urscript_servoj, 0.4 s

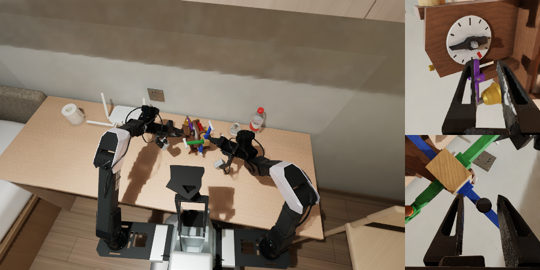R joints 29 98 -52 -30 26 -128, 369 -54 205, 52 80 -31, -19 46 87, 30. L joints -13 120 -91 16 -50 134, 434 94 146, 17 -86 -48, -14 46 -87, 22. Camera -130 -29 989, 56 2 -83, 5 -100 2
servoj([0.5143, 1.7181, -0.9072, -0.5246, 0.4492, -2.2337]) # right
rq_move(174) # right
servoj([-0.2352, 2.1022, -1.5867, 0.2765, -0.8733, 2.3452]) # left
rq_move(196) # left

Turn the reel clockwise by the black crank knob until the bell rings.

servoj([0.5118, 1.7217, -0.9155, -0.5214, 0.4582, -2.2332]) # right
rq_move(255) # right
